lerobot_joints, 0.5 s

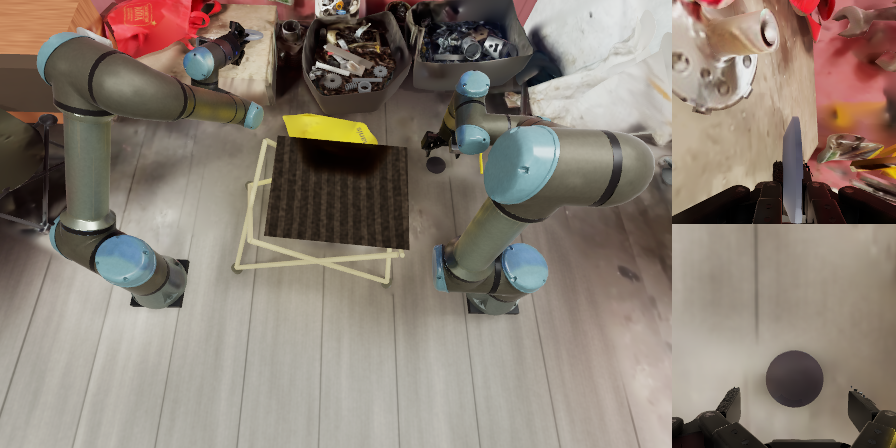R joints 88 -86 130 -135 -91 -1, 418 -357 60, 0 0 -100, 1 100 0, 88. L joints 64 -51 103 -205 -81 86, 785 282 165, 86 -23 -45, 43 -12 89, 15. Camera -282 -15 1104, 40 -1 -92, 1 -100 2
{"right_j1.pos": 87.8, "right_j2.pos": -85.8, "right_j3.pos": 130.0, "right_j4.pos": -135.1, "right_j5.pos": -90.7, "right_j6.pos": -1.5, "right_grip.pos": 100, "left_j1.pos": 64.2, "left_j2.pos": -50.8, "left_j3.pos": 102.8, "left_j4.pos": -204.9, "left_j5.pos": -80.6, "left_j6.pos": 85.5, "left_grip.pos": 17}

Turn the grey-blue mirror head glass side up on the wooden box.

{"right_j1.pos": 88.0, "right_j2.pos": -85.0, "right_j3.pos": 130.2, "right_j4.pos": -136.1, "right_j5.pos": -90.8, "right_j6.pos": -1.3, "right_grip.pos": 100, "left_j1.pos": 64.2, "left_j2.pos": -50.1, "left_j3.pos": 102.8, "left_j4.pos": -205.4, "left_j5.pos": -80.6, "left_j6.pos": 85.5, "left_grip.pos": 4}
